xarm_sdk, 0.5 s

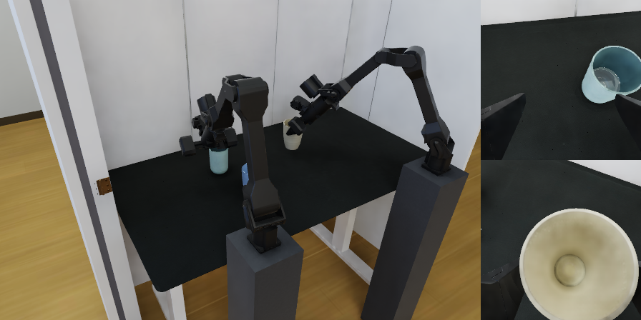R 447 -95 125, 56 30 -78, 46 -89 -1, 72. L 454 273 140, 64 -8 -77, -12 -99 0, 86. Camera -555 718 799, 73 -42 -54, -50 -87 0
right.set_servo_cartesian([446.7, -95.1, 124.7, -179.3, -39.0, 26.9])
right.set_gripper_position(716)
left.set_servo_cartesian([454.2, 273.3, 140.3, -179.7, -39.9, -7.2])
left.set_gripper_position(849)

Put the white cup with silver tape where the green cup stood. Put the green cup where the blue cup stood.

right.set_servo_cartesian([492.3, -4.3, 123.6, -179.2, -39.2, 32.9])
right.set_gripper_position(648)
left.set_servo_cartesian([454.2, 273.3, 140.3, -179.8, -39.9, -7.2])
left.set_gripper_position(850)
